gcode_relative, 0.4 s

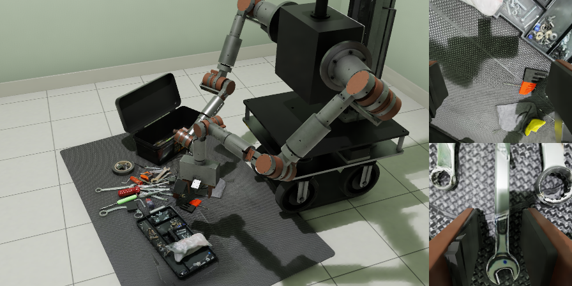R 486 -145 19, 28 -15 -95, -47 -88 0, 27. L 452 93 207, 1 0 -100, 77 -64 1, 72. Camera 871 1412 1381, -28 -78 -56, -94 34 0

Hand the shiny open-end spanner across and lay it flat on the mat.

T1 G91 G1 X1.3 Y-0.5 Z-0.2 A0.0 B0.0 C0.0 S0.0
T2 G91 G1 X0.3 Y0.1 Z0.1 A0.0 B0.0 C0.0 S38.2
